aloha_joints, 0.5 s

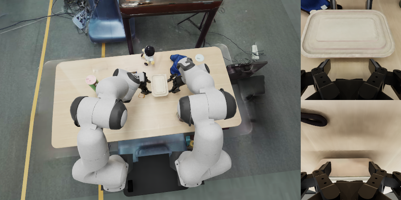R joints 14 32 -18 -119 65 122 -8, 547 -154 41, -2 65 -76, -100 -2 1, 75. L joints -10 32 -8 -118 -67 143 86, 547 -14 39, 1 -65 -76, -100 -2 0, 75. Camera 77 11 1175, 31 -2 -95, -5 -100 0
[-0.171, 0.565, -0.140, -2.061, -1.178, 2.496, 1.503, 0.88, 0.252, 0.563, -0.314, -2.072, 1.143, 2.136, -0.145, 0.88]

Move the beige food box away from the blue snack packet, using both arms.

[-0.190, 0.594, -0.141, -2.028, -1.173, 2.512, 1.480, 0.88, 0.257, 0.591, -0.299, -2.045, 1.154, 2.157, -0.139, 0.88]
